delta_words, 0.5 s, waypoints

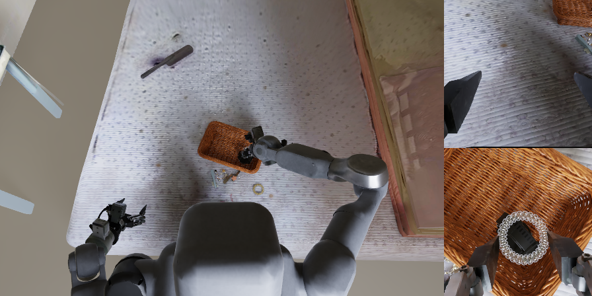R 119 1272 610, -15 91 39, 94 1 35, 51. L -327 1128 330, 22 60 77, 96 -1 -27, 88. Camera 1380, 0 90 44, 100 0 0

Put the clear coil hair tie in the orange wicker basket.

R left 105 down 37 away 80 ccw 5 close 41
